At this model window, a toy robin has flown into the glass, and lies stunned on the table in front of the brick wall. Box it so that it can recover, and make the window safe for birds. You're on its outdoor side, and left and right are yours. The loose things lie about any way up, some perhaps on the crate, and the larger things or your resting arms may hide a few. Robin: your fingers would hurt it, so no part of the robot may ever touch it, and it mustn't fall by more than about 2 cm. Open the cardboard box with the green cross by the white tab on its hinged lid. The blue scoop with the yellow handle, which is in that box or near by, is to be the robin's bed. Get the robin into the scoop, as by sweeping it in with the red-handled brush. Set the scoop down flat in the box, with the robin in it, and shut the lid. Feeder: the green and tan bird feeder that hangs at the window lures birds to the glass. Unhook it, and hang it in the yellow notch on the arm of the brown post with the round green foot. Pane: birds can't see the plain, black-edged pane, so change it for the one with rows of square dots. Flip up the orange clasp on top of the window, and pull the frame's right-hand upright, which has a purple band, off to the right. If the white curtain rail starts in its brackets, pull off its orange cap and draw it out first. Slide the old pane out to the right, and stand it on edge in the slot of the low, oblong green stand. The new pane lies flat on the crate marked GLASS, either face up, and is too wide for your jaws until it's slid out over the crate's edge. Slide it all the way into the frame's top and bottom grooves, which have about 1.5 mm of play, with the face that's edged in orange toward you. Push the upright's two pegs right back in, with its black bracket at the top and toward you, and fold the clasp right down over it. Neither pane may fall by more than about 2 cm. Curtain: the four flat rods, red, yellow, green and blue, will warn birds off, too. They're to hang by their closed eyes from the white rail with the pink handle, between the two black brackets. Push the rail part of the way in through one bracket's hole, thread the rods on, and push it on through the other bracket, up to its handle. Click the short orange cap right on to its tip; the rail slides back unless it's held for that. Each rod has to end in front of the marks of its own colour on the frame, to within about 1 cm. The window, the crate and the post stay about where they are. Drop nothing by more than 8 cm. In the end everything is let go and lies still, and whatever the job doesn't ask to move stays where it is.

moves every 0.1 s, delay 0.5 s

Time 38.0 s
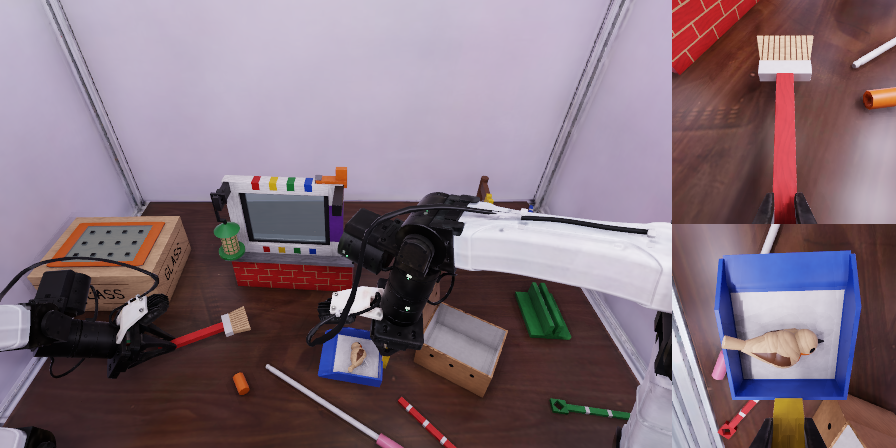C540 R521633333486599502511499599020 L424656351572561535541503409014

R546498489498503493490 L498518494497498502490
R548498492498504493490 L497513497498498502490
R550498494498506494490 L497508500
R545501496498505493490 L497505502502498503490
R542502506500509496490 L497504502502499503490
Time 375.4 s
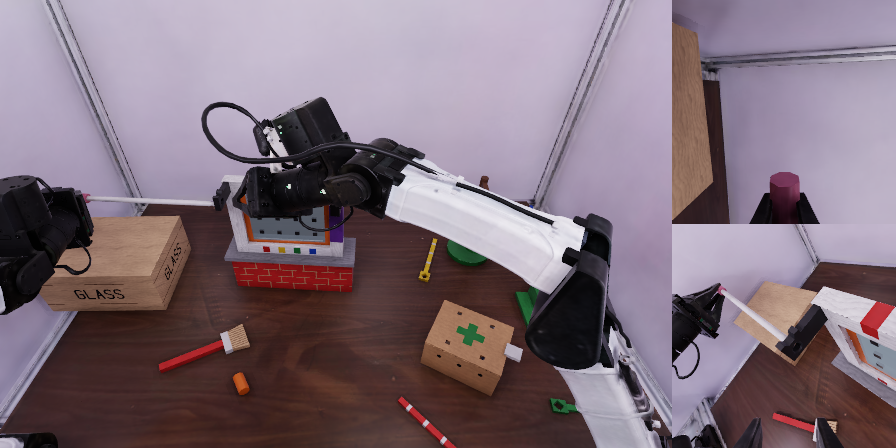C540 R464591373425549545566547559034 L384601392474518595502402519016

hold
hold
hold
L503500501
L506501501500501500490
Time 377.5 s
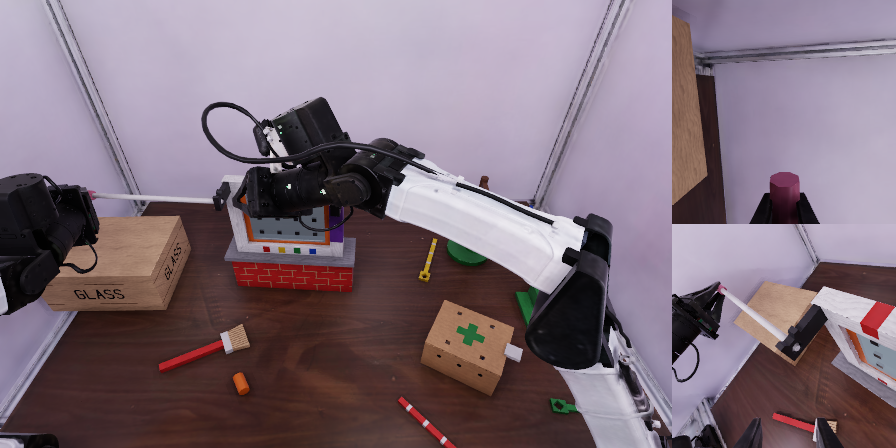C540 R464591373425549545566547559034 L388599392474516595502402518016

L498503499
L498503499
L498503499
L498502499
L498502499
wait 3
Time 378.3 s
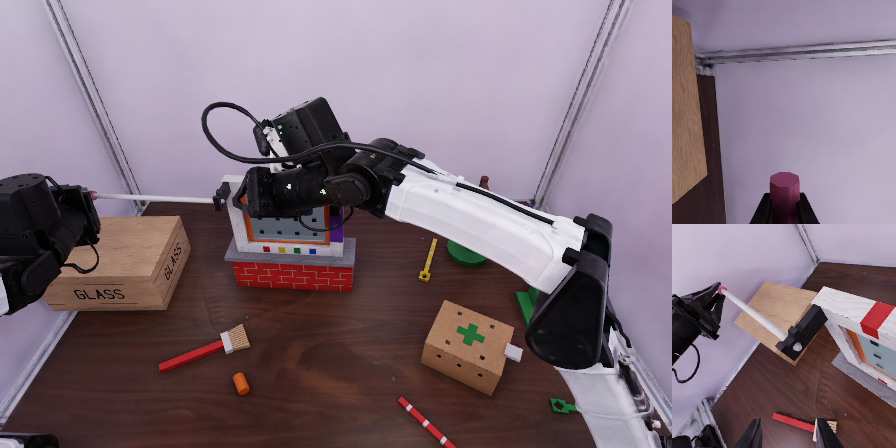C540 R464591373425549545566547559034 L388599392474517595502402518016

hold
R507491502508502499500 L501501499499498500490
R514481505517504499500 L504501498499496500490
R527478501521506496500 L508501498499496500490
R539467494524507496500 L511502498499497500490
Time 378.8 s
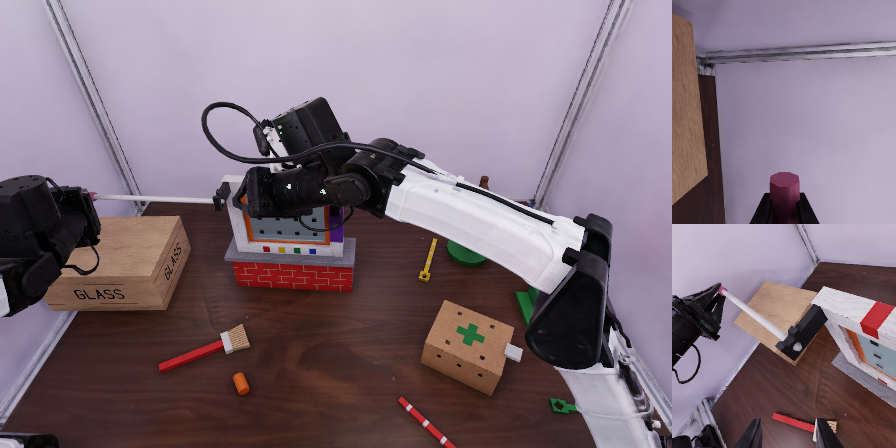C540 R464591373425549545566547559034 L387600392474516595501402517016

R547455488526507498500 L511504499
R550452486526507498500 L511505500
R539460491521506499500 L508506500
R538473493519507497500 L509506501
R540486492517507495500 L510506501
R539497491515507493500 L510506501
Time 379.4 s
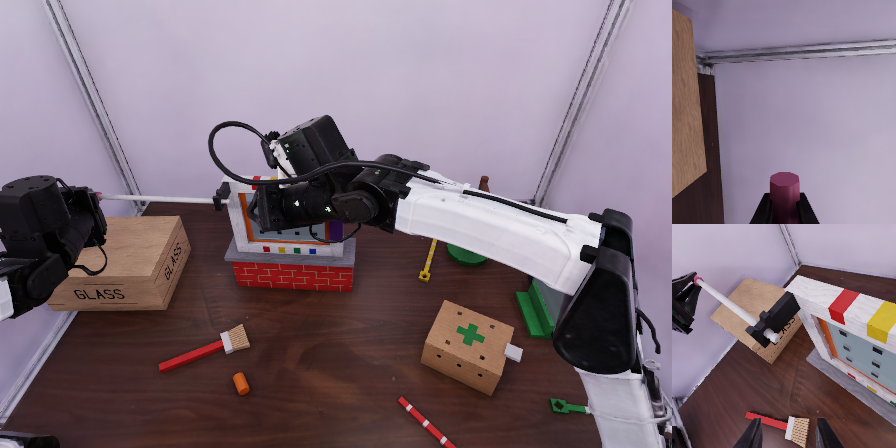C540 R472594372432549555572531562034 L391599391472516595502401517016

R540493488514506494500 L512504501498501499490
R537487489513505497500 L513503502
R536491489512505497500 L514503502498503499490
R528492492509504498500 L512502503498503499490
R522494493508503498500 L509503503498504499490
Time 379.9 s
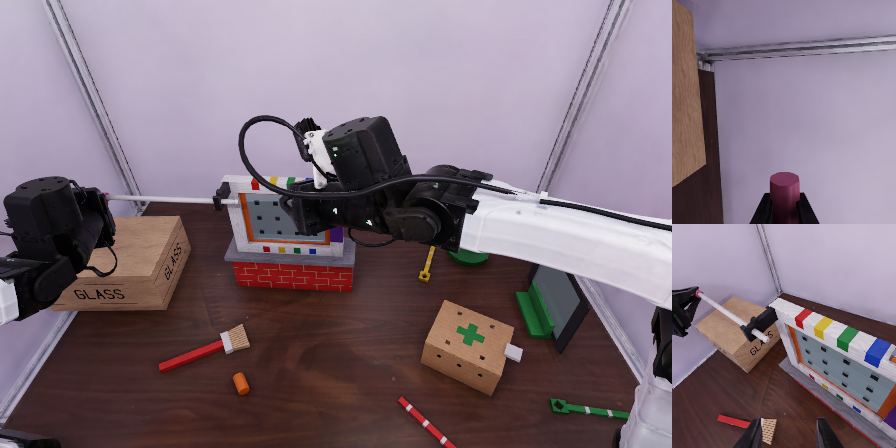C540 R486589367438542567577515562034 L395599390470515594502401516016

R518497494506503497500 L508503504498504499490
R518501493505502497500 L508503504498504499490
R517500493504502497500 L508503504498504499490
R516499494504502498500 L508503504498504499490
R513496495504502499500 L507502504498504499490
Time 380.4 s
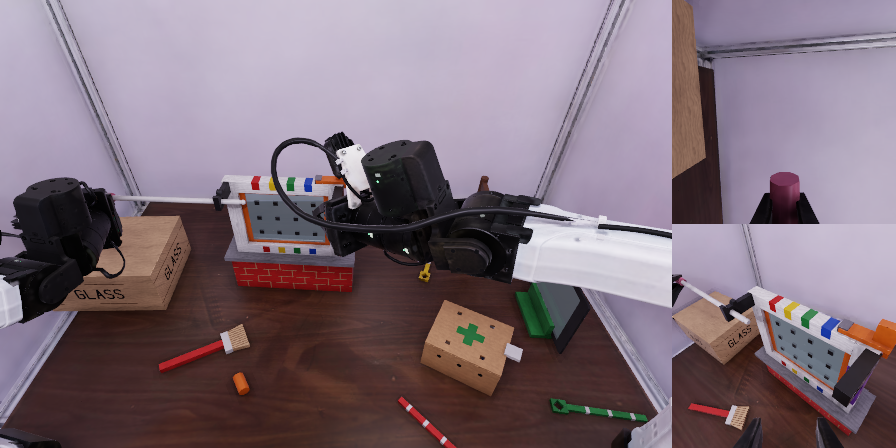C540 R496588363443537573580505560034 L397599390469515594502401516016

R512498495503502499500 L506501503498503500490
R512499495502501498500 L505500503499503500490
R512500494 L504500502
R512500494 L502499501
R510500495
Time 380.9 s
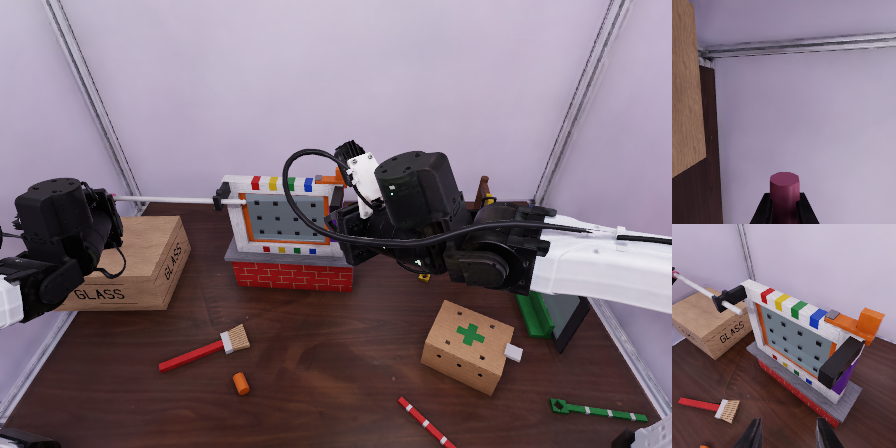C540 R500590361445537575581501559034 L397600390470515594501401516016

R508499496
R506498497
R506498497
R506498497
R506498498
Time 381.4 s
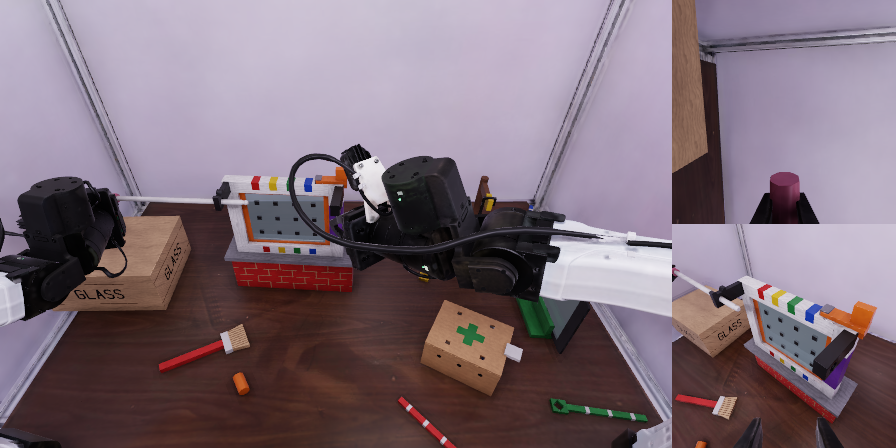C540 R502591360445537575581501559034 L398600391472516595501402517016

R505498499
R503499500
hold
hold
hold
hold
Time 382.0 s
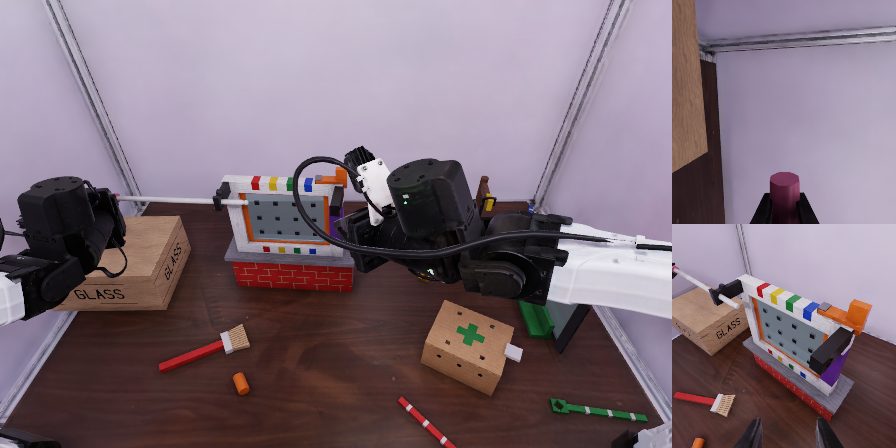C540 R504590359446536576581499559034 L398600391472516595501402517015

L502500499500499500508
L504500498
L507500498
L509500498
L506500498500497500500
L504501498500496500500
L504501498500495500500
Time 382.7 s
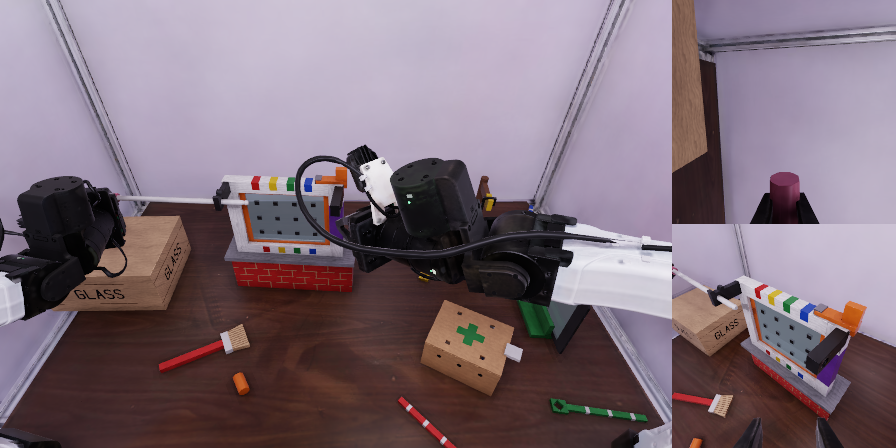C540 R504590359446536576581499558034 L399600391472516595501402517016

L502502498500495500500
L502502498500494500500
L501502498500494500500
L500502498500494499500
L500502498500494499500
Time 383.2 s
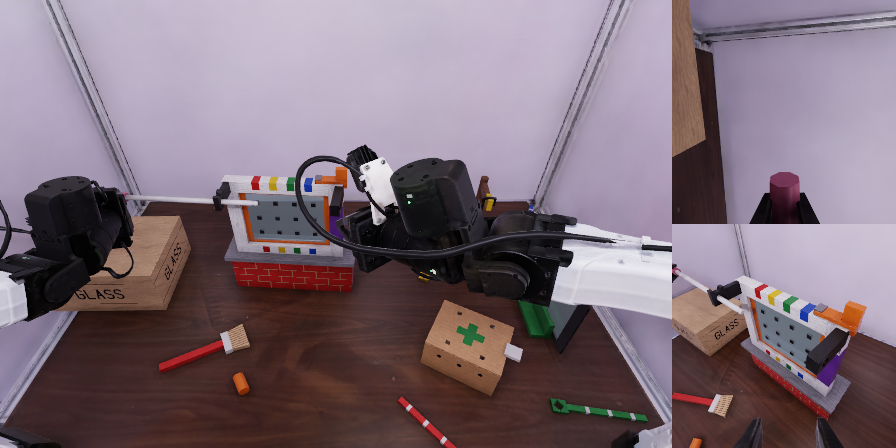C540 R504590359446536576581499558034 L403599390475516596502401517016

L500502497500494499500
L500502498500493499500
L501502498500493499500
L501503498499493499500
L498502497500493499500
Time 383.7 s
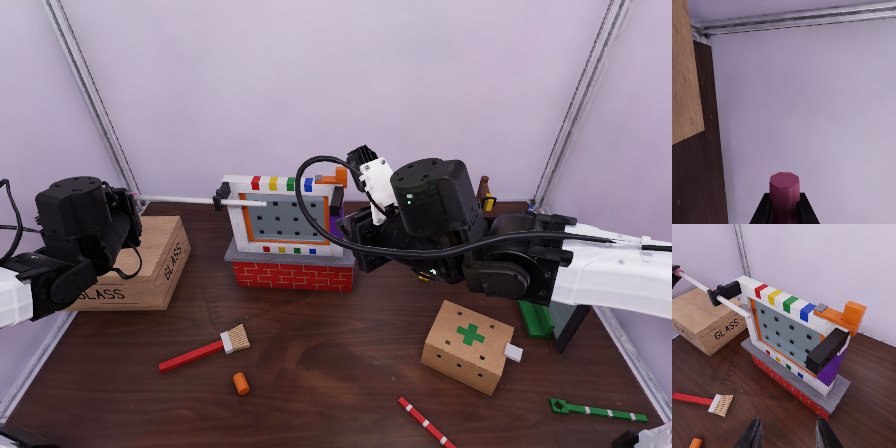C540 R504590359446536576581499558034 L407599390476516596503401517016

L498502497500493499500
L498503497500493499500
L498503497500493499500
L499503497500493499500
L500503497500493499500
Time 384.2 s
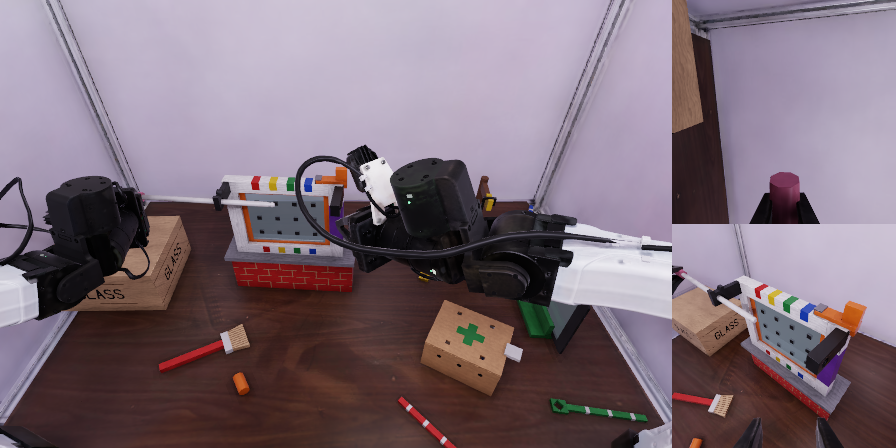C540 R504590359446536576581499558034 L411599390477516596503402517016

L500502497500493499500
L500502497500493499500
L499503497500493499500
L498503497500493499500
L499503497500493499500
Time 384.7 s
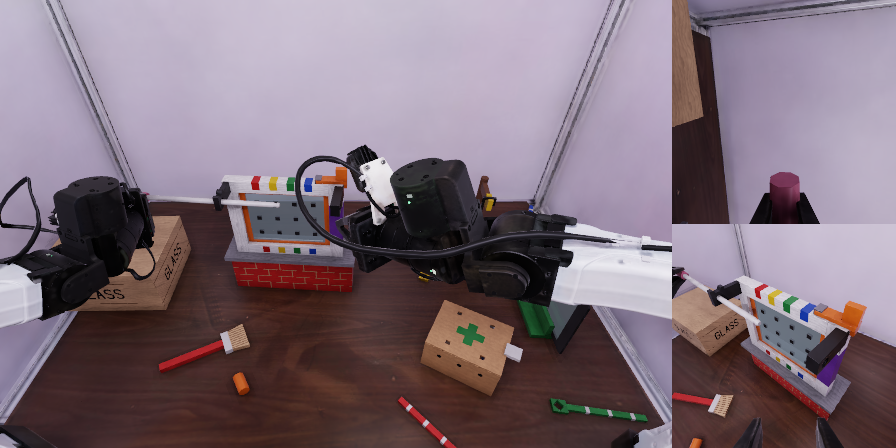C540 R504590359446536576581499558034 L413599390477516596503402517016

L500503497500493499500
L500503497500493499500
L499503497500493499500
L499503497500493499500
L498502497500493499500
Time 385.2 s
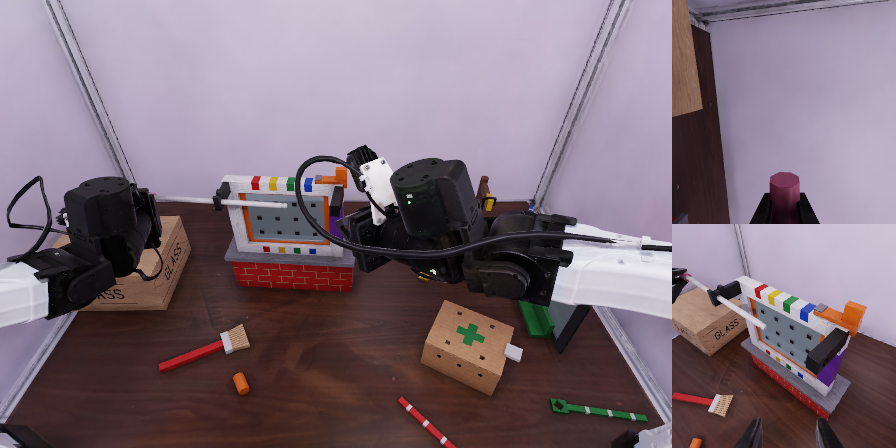C540 R504590359446536576581499558034 L416599390477516596503402517016

L499503497500493499500
L499503497500493499500
L499503497500492499500
L500503497500493499500
L499503497500492499500
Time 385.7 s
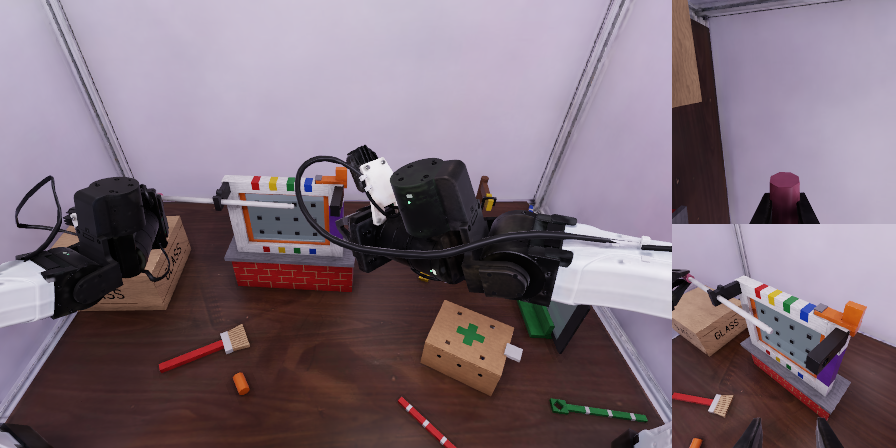C540 R504590359446536576581499558034 L419599389477516596504402517016

L497502497500492499500
L498502497500492499500
L498503497500492499500
L498503497500492499500
L498503497501492499500
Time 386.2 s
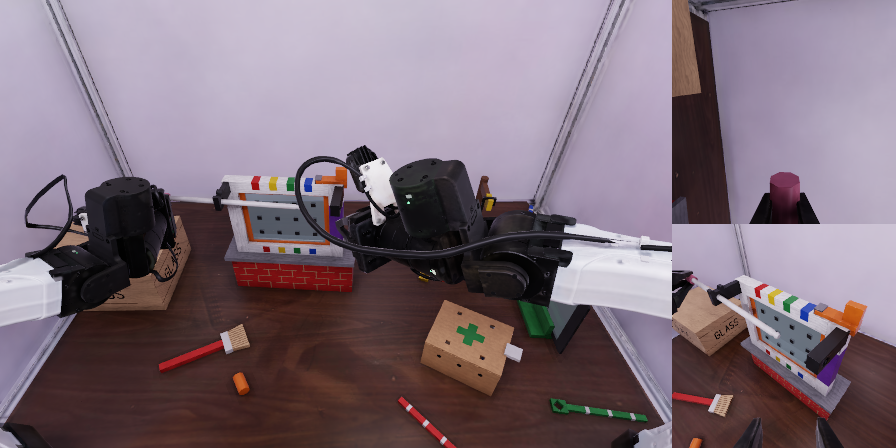C540 R504590359446536576581499558034 L422599389478516596503402517016

L498503497501492499500
L498502497501493499500
L499502497501493499500
L499502497501493499500
L499502497501492499500
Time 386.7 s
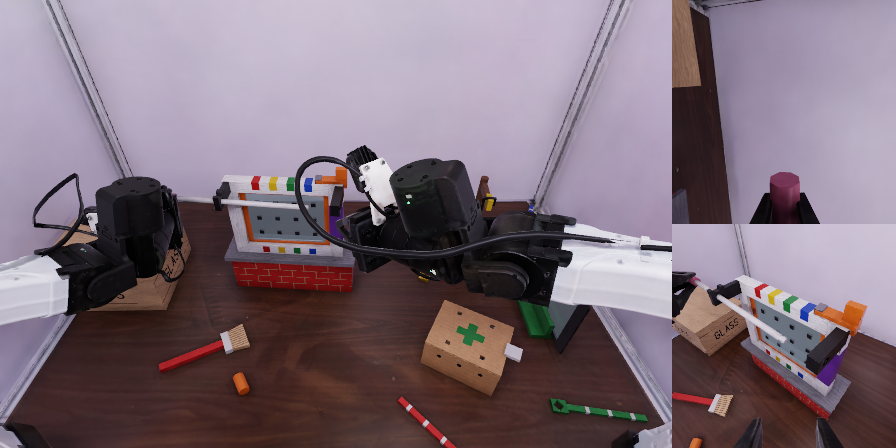C540 R504590359446536576581499558034 L425599389477517596504402518016

L499502497501492499500
L499502497501492499500
L497502497500492499500
L498502497500493499500
L499502497500493499500
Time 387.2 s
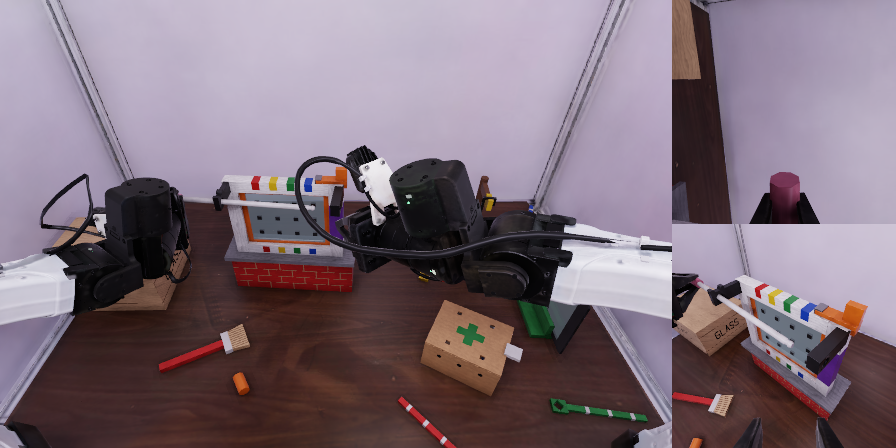C540 R504590359446536576581499558034 L428599389478517596504402518016

L499502497501493499500
L499502497501493499500
L499502498501493499500
L500502498501493499500
L498502498501494499500
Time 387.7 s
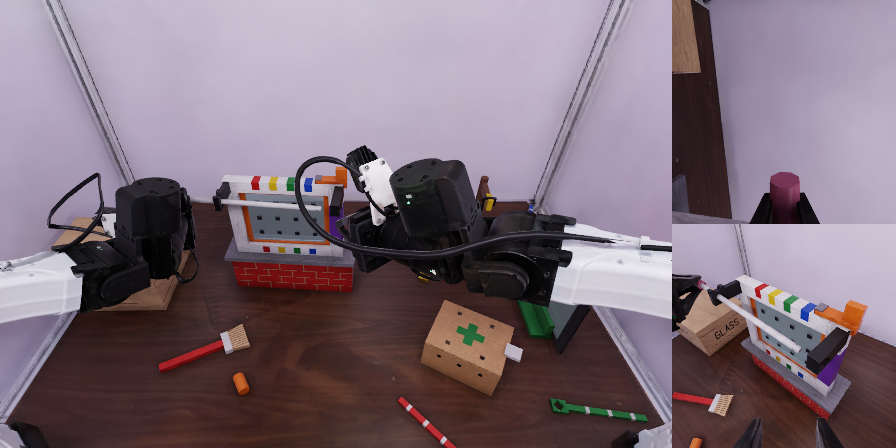C540 R504590359446536576581499558034 L430599388477517596504402518016

L496502498501494499500
L494502498501493499500
L494502498501493499500
L493502498501493499500
L493502499501494499500
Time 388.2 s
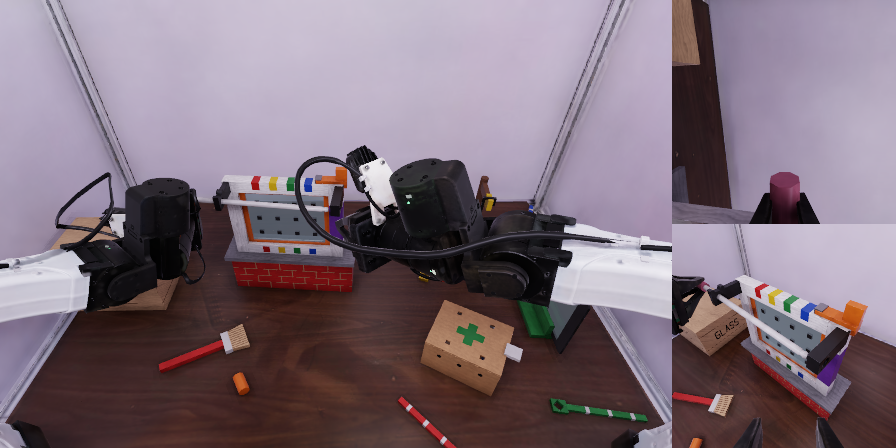C540 R504590359446536576581499558034 L434599388478517596504402518016

L493502499501494499500
L494501499501495499500
L494501499500496500500
L494501500500497500500
L496500500
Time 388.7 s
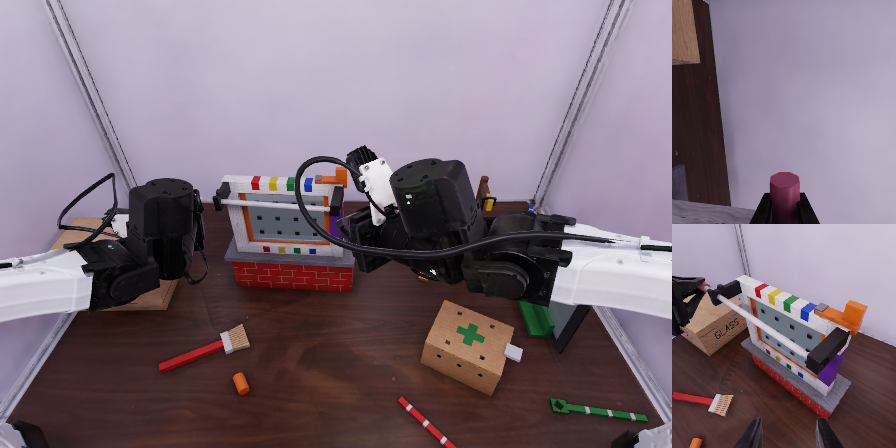C540 R504590359446536576581499558034 L434599388477517596503402518016

L496500500
L497500500
L500500500500500500500
hold
hold
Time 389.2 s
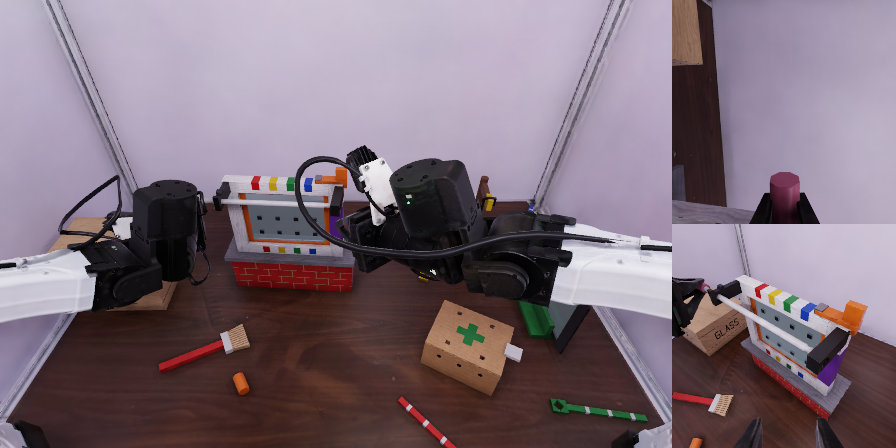C540 R504590359446536576581499558034 L433600388474516595501402517016

hold
L500501499500498500500
L499501497499495501500
L501501498500496501500
L504500498500497501500
L504501499
L504500500
L504501501
L504501501
L504501501
L504501501
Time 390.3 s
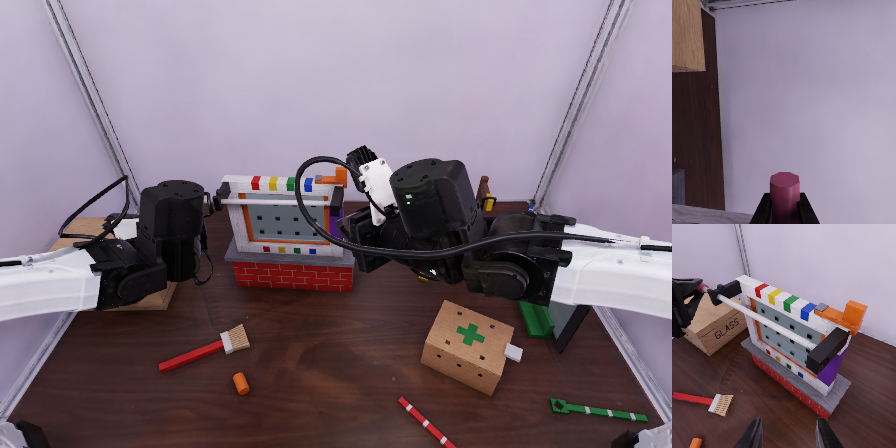C540 R504590359446536576581499558034 L433599387470516594501401517016

L504501501
L504501501
L504501501
L504501501
L500501501
L497501501
L497501501
L497501500
L497501500
L497500500
L497500500
L497500500
L497501500
L497500499
L497500498
L498500498
L498500498
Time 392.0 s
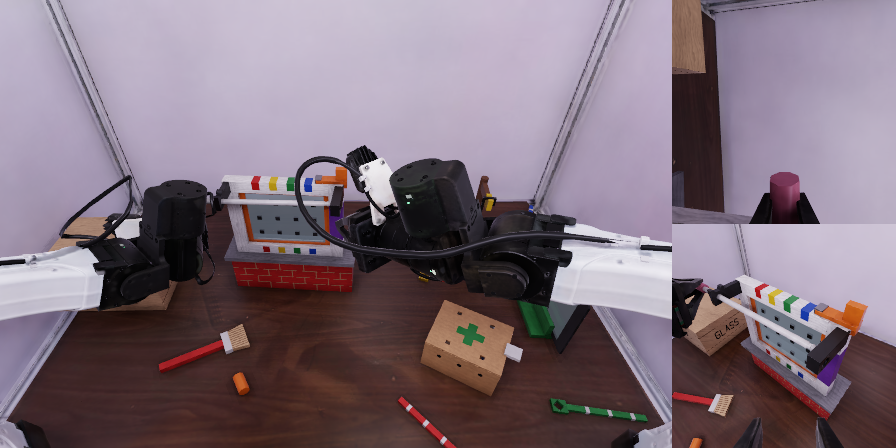C540 R504590359446536576581499558034 L433599387469516594501401517016

L498500498
L498500498
L499500498
L499500499
hold
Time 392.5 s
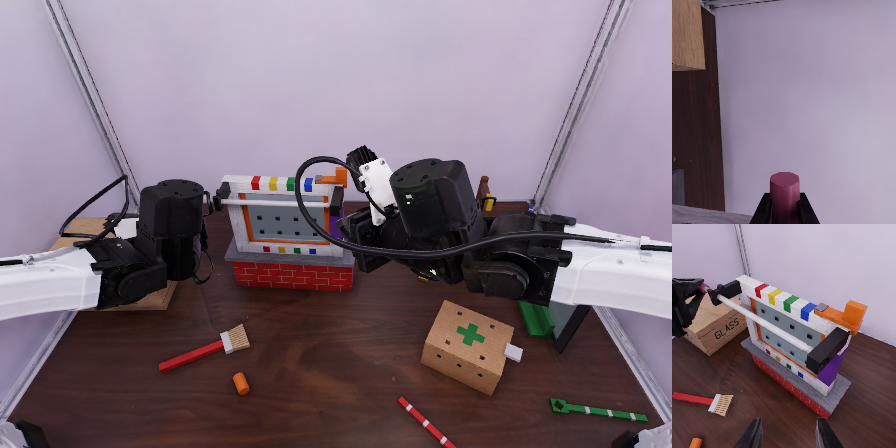C540 R504590359446536576581499558034 L433600388471516594501402517016

L499500499499499500522
L499500499499499500522
L499500499499499500516
hold
L500498500
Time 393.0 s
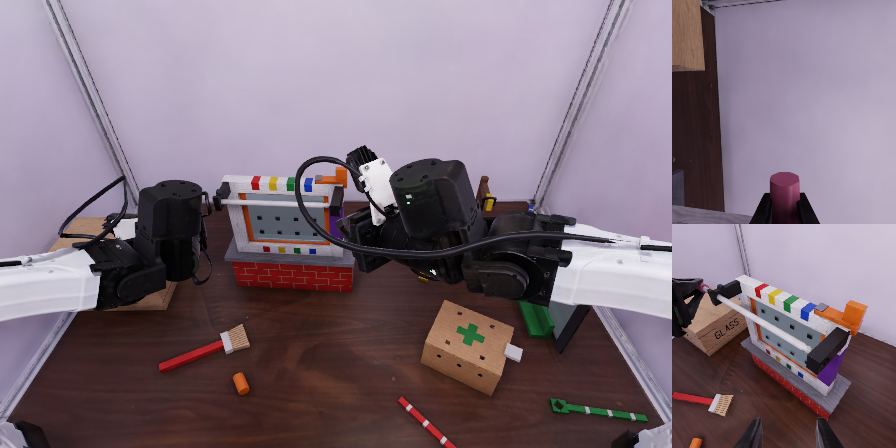C540 R504590359446536576581499558034 L433600387471516594501401517016

L501497500
L501497490501498500500
L501497481500496501500
L500497477500495501500
L503498477500497501500
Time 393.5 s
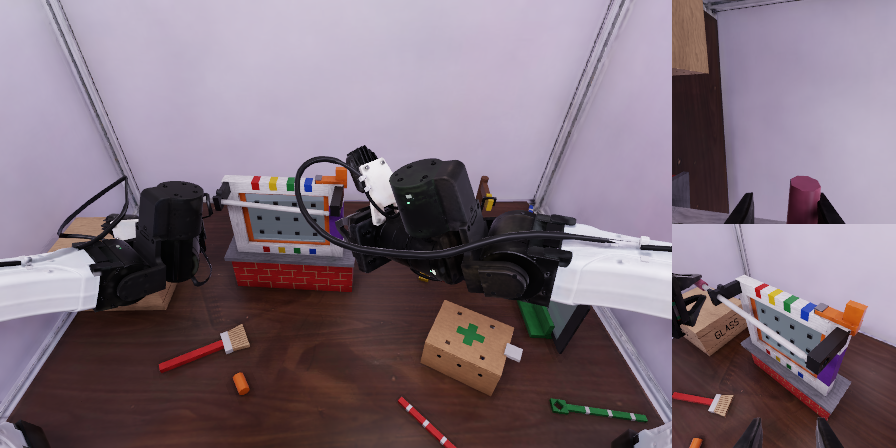C540 R504590359446536576581499558034 L433601387470517594503402519038

L503500482
L504500486500500501500
L505500488
L504501490
L505501491499501500500
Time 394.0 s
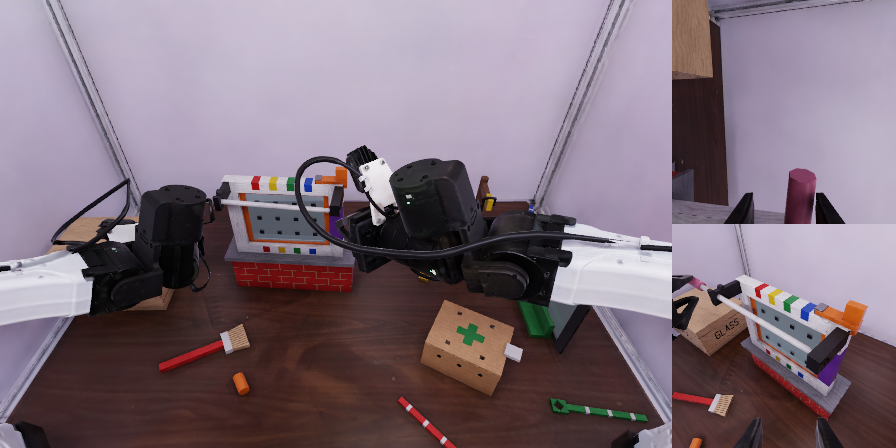C540 R504590359446536576581499558034 L433599382467516593502402518038

L507501493499502500500
L508500493500503499500
L507498495
L505498497
L503500499
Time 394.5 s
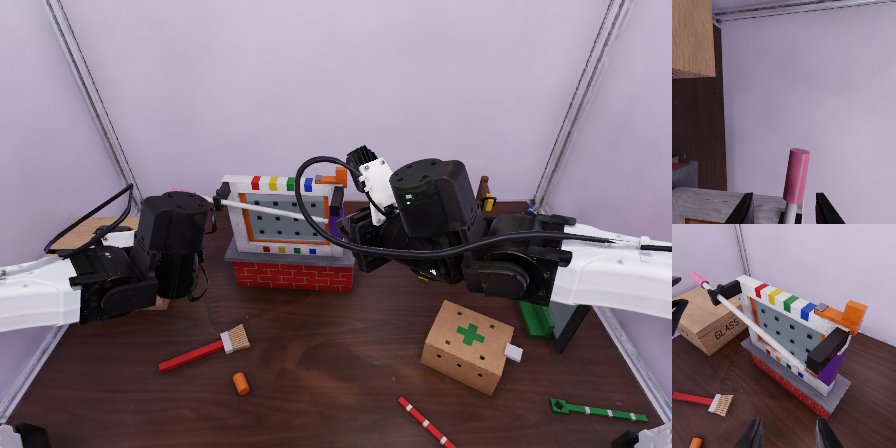C540 R504590359446536576581499558034 L434598377467516593501401517038

L503501499
L503501499
L503501499
L502502500
hold
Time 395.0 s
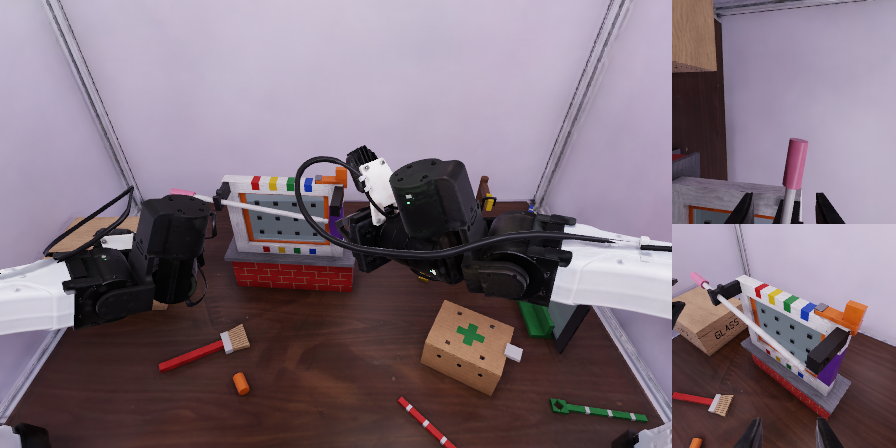C540 R504590359446536576581499558034 L435597376469516594501401517038

hold
hold
hold
hold
hold
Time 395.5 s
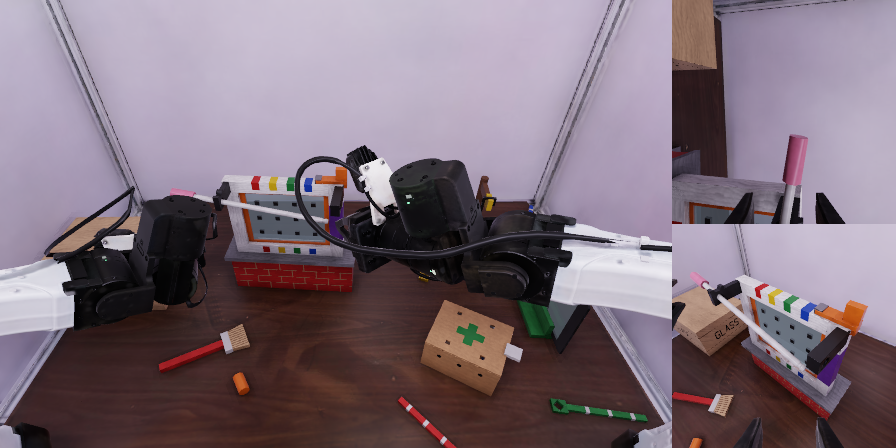C540 R504590359446536576581499558034 L436597375470516594501401517038

R504514494494500495500
R509527488489499491500
R510531487487499490500
R513536481484498488495
R515539477482498487495
R513531480485498489500
R514533478484498488500
R515535478483498487500
R518540476481498485500
R519543475480498484500
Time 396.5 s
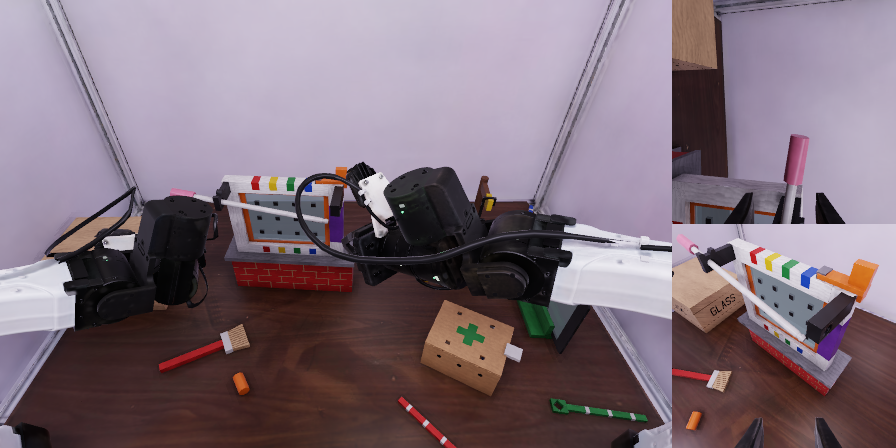C540 R507599356450551570580498559030 L436597376470516594501401517038

R520542476480499484500
R522540477480500484500
R523538478480500484500
R524536478480500485500
R523535477480499485500
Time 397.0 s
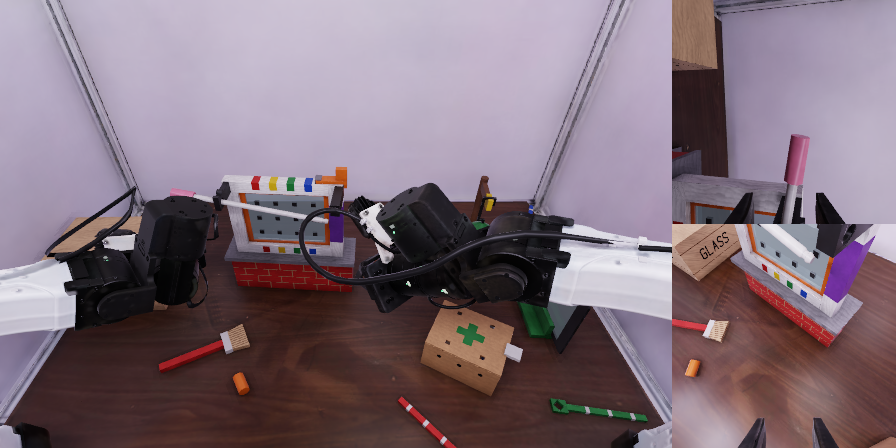C540 R511611350456568559579498561030 L436597376470516594501401517038

R524535477480500485500
R524536477480500484500
R524537476480500484500
R525537475480498483500
R525535476481498484500
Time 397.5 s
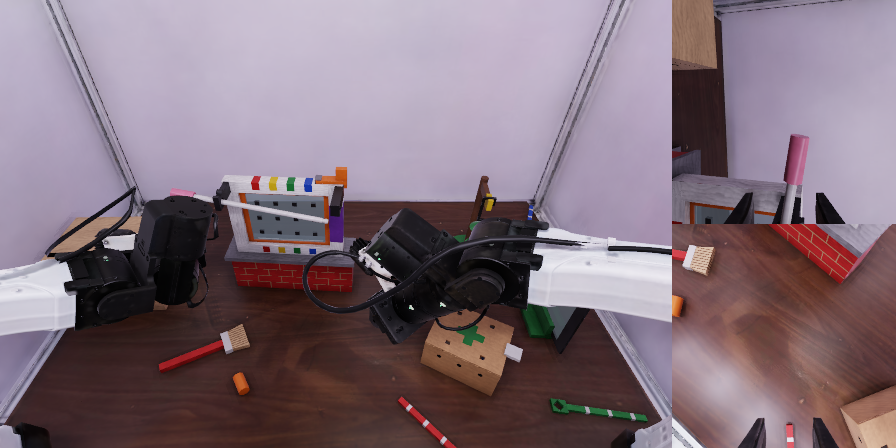C540 R517625342468586540577498564030 L436597376470516594501401517038

R523528480484498486500
R523525482486498487500
R522522484488498488500
R521522485488499488500
R520520486489499489500
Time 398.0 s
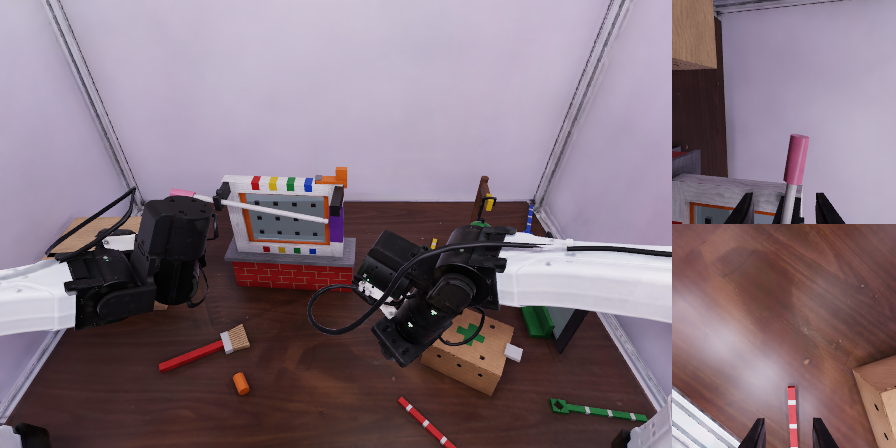C540 R522638334483597519575500566030 L436597376470516594501401517038

R518515488491499491500
R517512489493499492500
R516511490494499492500
R515513490493498491500
R515514490493498491500
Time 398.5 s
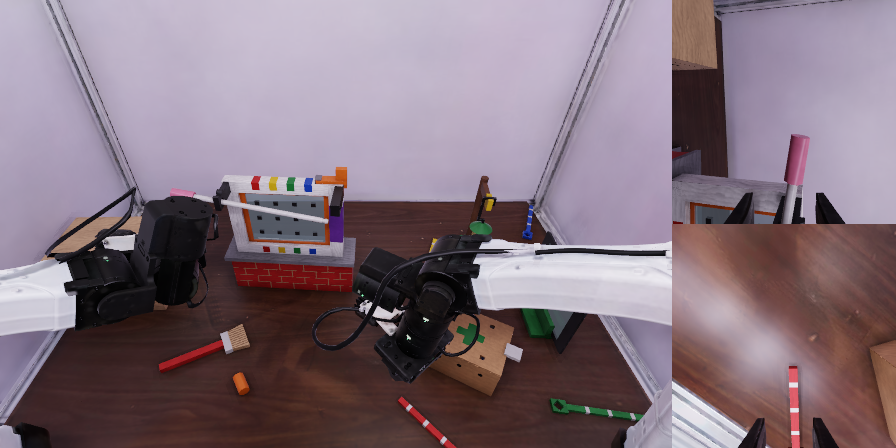C540 R525646330491599508575501567030 L436598376470516594501401517038

R514513490494498492500
R512510491496498493500
R512507492497498494500
R511506493497498494500
R511505494497499494500
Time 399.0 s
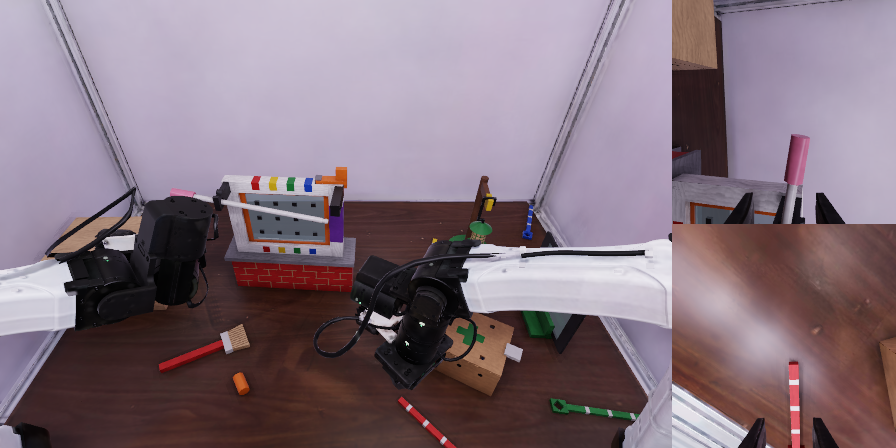C540 R526649329494600504574501567030 L436598376470516594501401517038

R511504495497499495500
R511504495497499495500
R511503495497499495500
R510503494497499495500
R509503495497499496500
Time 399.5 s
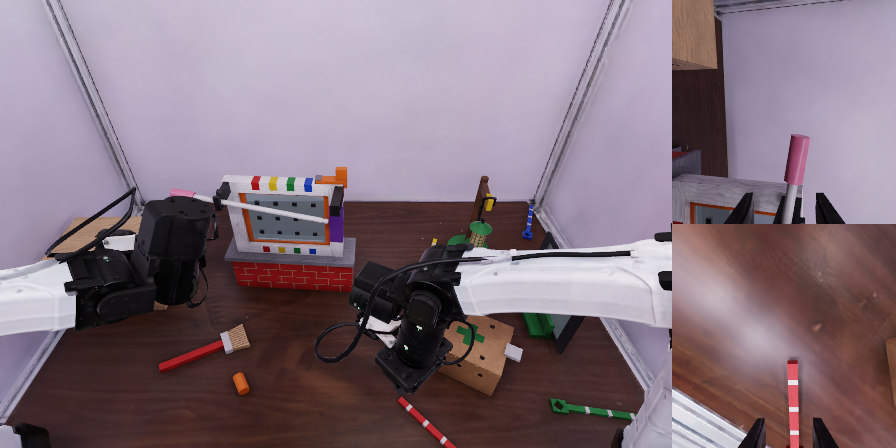C540 R527650328496600503574501567030 L436598376470516594501401517038

R507502496498499497500
R504501498
hold
hold
hold
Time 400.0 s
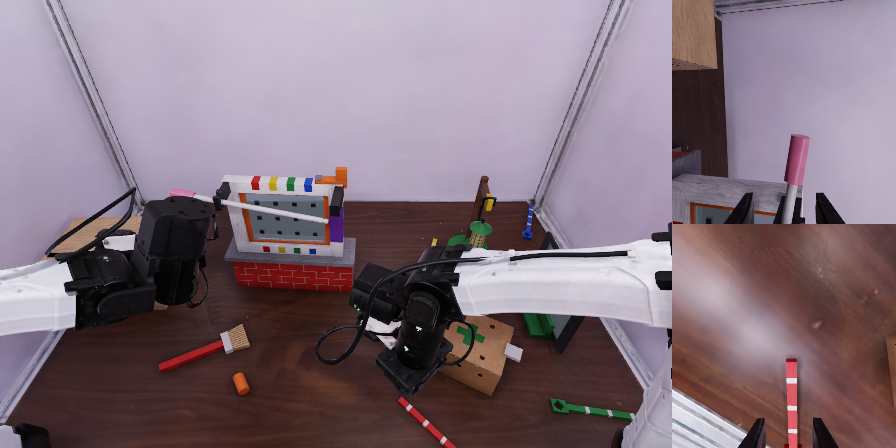C540 R528651328498600502573500568030 L436598376470516594501401517038

hold
R489510505503501505500
R481519510505501509500
R481520510505501509500
R484521509504501507500
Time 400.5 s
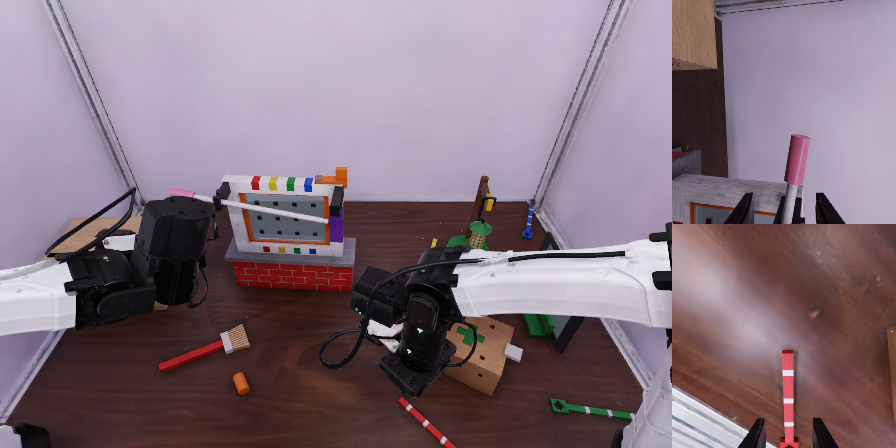C540 R529651327500600500573500569030 L436598376470516594501401517038

R488518506502501505500
R493518504502501503500
R495517503501501502500
R495514503
R494510504502501503500
R495508503501501502500
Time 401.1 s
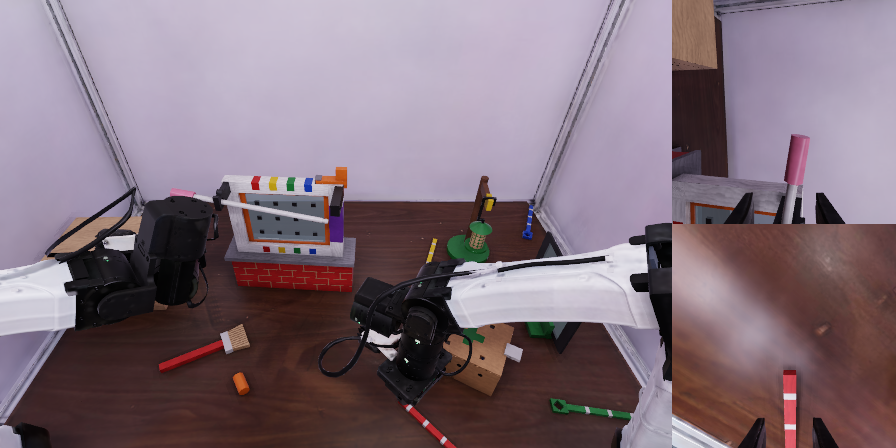C540 R528658328498600501573500569030 L436598376470516594501401517038

R496507502
R498507502500501501500
R499507501500501500500
R499506501
R498504501
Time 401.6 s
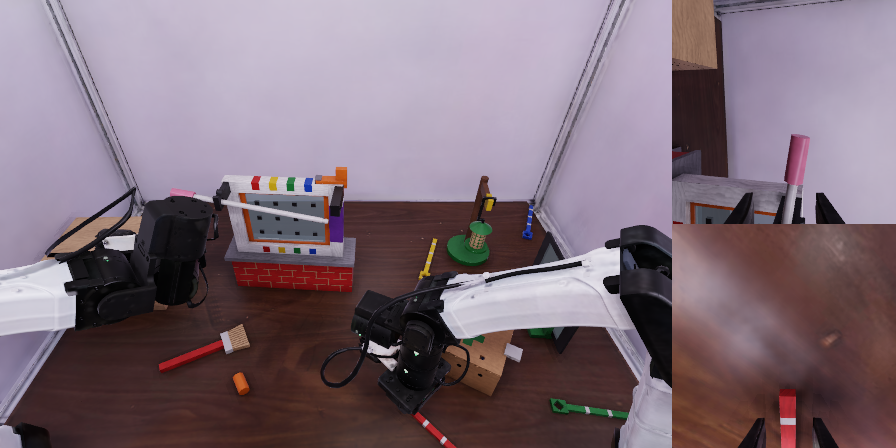C540 R529664327500600500573500569030 L436598376470516594501401517038

R497502502
R495501503
R494500503
R494500503
R495500503
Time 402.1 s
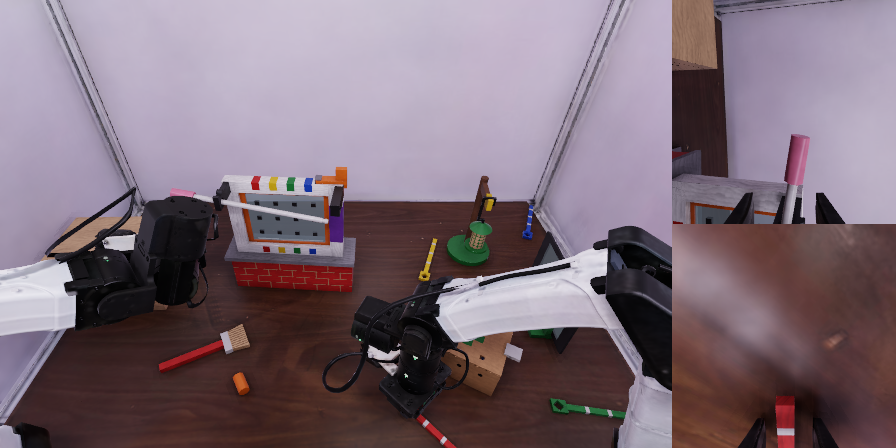C540 R531667326502600499573499569030 L436598376470516594501401517038

R495500504
R495500504
R495499503
R495498503
R495498503502501502490
R495498503502501502490
R496498502501501501494
R500498501
R501498501
R501498500
R501498500500500499494
R501498500500500499493
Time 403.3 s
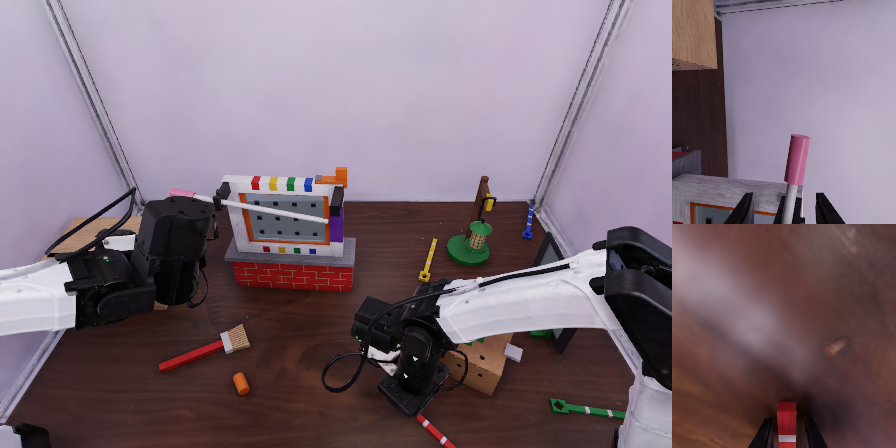C540 R530667327500600500573500569021 L436598376470516594501401517038

R501498500500500499495
hold
hold
R499498501
R499498501500500501495
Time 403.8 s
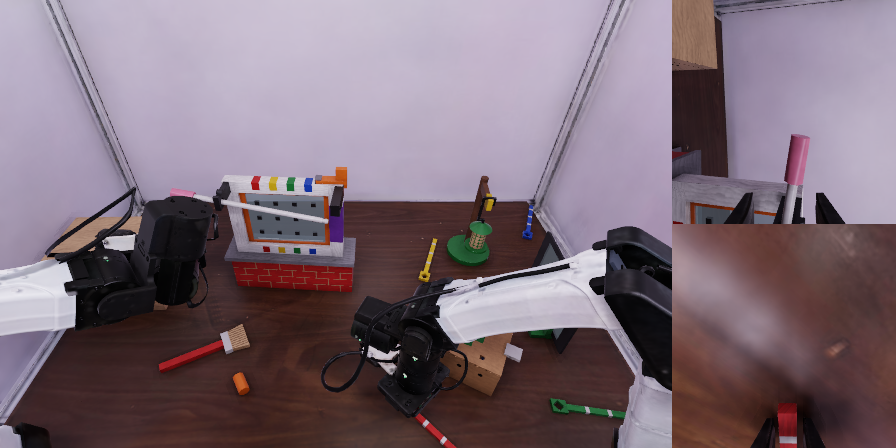C540 R530667327500600500573500568015 L436598376470516594501401517038

R498498501500500501495
R498499501
R498499501
R498499501
hold
